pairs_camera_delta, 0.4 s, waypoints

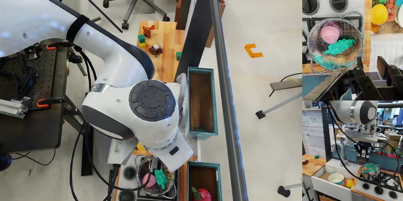R 20 154 602, 5 46 89, 10 -89 45, 27. Camera 779, -1 -46 -89

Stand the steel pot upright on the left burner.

position x=+1 y=+2 z=+2 rotation rx=-0.2 ry=+0.0 rz=-0.1 grip=-1
